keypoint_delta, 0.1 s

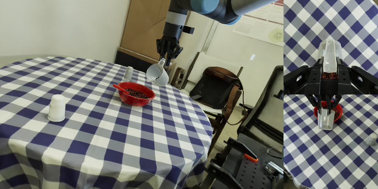R 140 130 755, 8 99 7, 67 0 -75, 23. Camera 316, 11 37 92, 96 -28 0

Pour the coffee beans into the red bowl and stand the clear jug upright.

R447505454565483526535483560
